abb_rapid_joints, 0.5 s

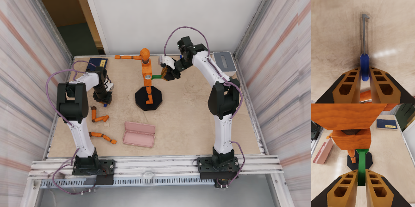R joints 18 122 116 -64 -44 -64, 415 -47 202, 1 73 -68, 100 -1 0, 14. L joints -3 118 80 -53 -1 12, 371 288 16, -1 0 -100, -26 -97 0, 15. Camera -171 4 939, 50 -1 -87, -2 -100 0
T_ROB_R: MoveAbsJ [18.2,121.9,115.9,-64.5,-43.6,-63.5], vmax, fine, tool0;
T_ROB_R: g_MoveTo 13.5;
T_ROB_L: MoveAbsJ [-2.6,117.6,80.1,-52.6,-0.5,12.0], vmax, fine, tool0;
T_ROB_L: g_MoveTo 15.1;

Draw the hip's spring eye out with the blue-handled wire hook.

T_ROB_R: g_MoveTo 0.0;
T_ROB_L: MoveAbsJ [-2.7,117.4,80.7,-53.6,-0.5,12.3], vmax, fine, tool0;
T_ROB_L: g_MoveTo 30.1;
